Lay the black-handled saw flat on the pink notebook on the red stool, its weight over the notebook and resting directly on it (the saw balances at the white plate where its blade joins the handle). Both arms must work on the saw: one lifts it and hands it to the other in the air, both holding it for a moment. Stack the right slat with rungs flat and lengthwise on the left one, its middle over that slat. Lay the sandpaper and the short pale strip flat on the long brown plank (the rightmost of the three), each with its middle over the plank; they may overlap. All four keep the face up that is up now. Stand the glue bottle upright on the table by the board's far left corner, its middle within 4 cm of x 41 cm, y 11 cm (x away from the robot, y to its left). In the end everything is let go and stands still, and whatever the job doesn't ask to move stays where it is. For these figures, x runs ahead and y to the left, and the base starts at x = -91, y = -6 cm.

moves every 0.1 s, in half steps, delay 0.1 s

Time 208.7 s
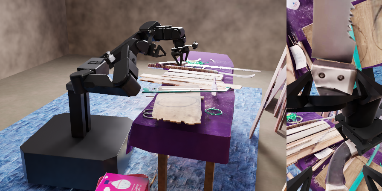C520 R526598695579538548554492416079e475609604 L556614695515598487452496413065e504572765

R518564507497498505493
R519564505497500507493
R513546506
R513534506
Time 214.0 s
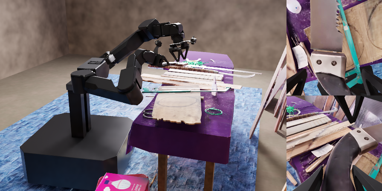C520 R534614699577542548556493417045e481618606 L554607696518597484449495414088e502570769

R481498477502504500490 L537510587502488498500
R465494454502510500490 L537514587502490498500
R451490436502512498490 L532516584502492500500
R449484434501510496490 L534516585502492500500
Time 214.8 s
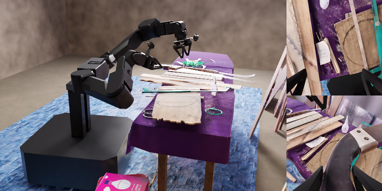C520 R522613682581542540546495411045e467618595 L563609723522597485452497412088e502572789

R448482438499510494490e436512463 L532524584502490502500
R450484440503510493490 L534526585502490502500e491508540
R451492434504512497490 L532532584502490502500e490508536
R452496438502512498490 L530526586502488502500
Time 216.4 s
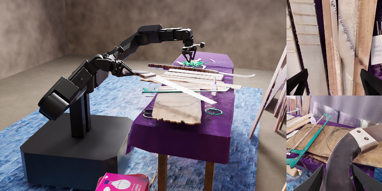C520 R485610636592537514515499401045e390626585 L581629773517598492461500408084e501585812

R450518440502516502490 L526552583503484506495
R448522428503520504490 L523552579503482506495
R447512433504520497490 L518544562503484504500
R448514437504518497490 L512536544503488504500
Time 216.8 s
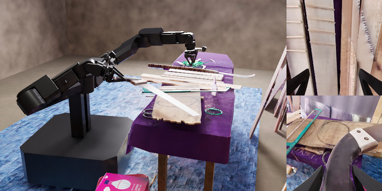C520 R476614627592539506508498400045e365624598 L584637783514599494466500406079e503589814

R446522441504518497490 L509526535502492502500
R446526441504518497490 L508526531502492502500
R443530445502518498490 L506528531502492502500
R443532447502520498490 L506530531502490502500
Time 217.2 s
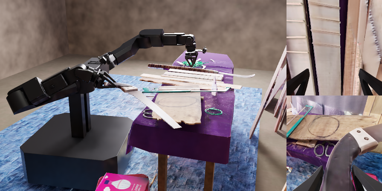C520 R466620618592539499500499400045e349628612 L585639785514599495467500406079e504590814

R447538453502520498490 L504530532502490502500
R449540457502518498490 L503530528502492502500
R452546460504516497490e459528575 L501530526502492502500
R454550458503518495490e463526572 L500532524502492502500
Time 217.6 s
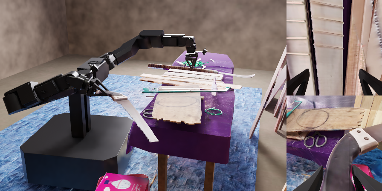C520 R456628612592538490491497400045e339634625 L586642786514599495468499405079e504592815

R455558457504520499490 L500532524502494502500
R462558460504518497490 L500534522503494504500
R471560465502516498490 L500534522503494504500
R473564464504518497490 L500532522502494502500
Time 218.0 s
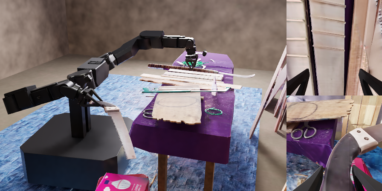C520 R449640605591538481481497402045e334639636 L586645786514599495468499405079e504593815

R478568469506512497490 L498532523502494502500
R482570471504506497490 L498532525502494502500
R488572468e500528510 L498528523503492504500
R492572467506504499490e503526504 L498522523503492504500
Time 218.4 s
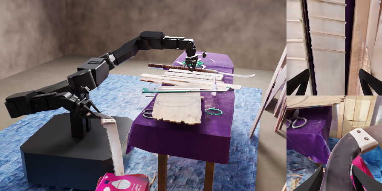C520 R447653601590537477477497403045e333646641 L586648786515599494468499405079e504594816

R497574472506504501490 L500516522502494502500
R501572471504506497490 L500516520502494502500
R506572477 L500514520502494502500
R508574478 L500514522502494502500
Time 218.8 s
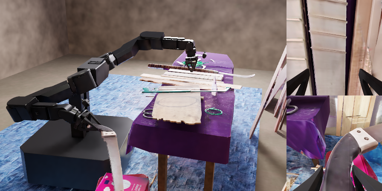C520 R448667596590537477476497403045e334652640 L586648787514599494468499405079e505594816

R512572479 L500514522502494502500
R515572481e517534483 L500514522502494502500
R517570481e519534482 L500514522502494502500
R517574483 L500514522502492502500
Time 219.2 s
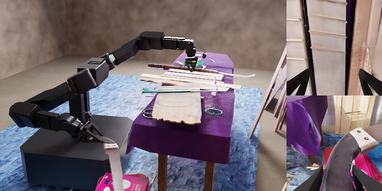C520 R450681593590537476475498403045e337660638 L586648787514599494468499405079e505594816

R523570480 L501514518502494502500
R523570481 L502510510
R523570481 L501506508
R525568481e537574501 L501504506
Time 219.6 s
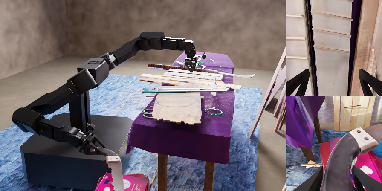C520 R453695590590537475474499404045e342668636 L586650788514599495470500405079e505594816

R527568481e542584508 L501504506
R526562477501504496490 L501504508
R512572486 L501504508
R509566494e532564529 L501504508
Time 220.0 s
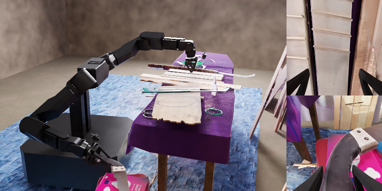C520 R458707587590537476475497403045e348680636 L586650788514599495470500405079e505594816

R511550496e536574540 L501504508
R508520488502508491490 L501504508
R501518492 L501504506
R501520494e524542530 L501502504
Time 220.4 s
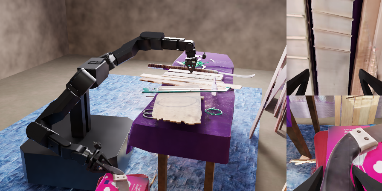C520 R460716587590537476475499403045e354690641 L586650789514599496470500405079e505594816

R506520497e533552537
R508512490501508494490
R501510494
R499510496e526534528
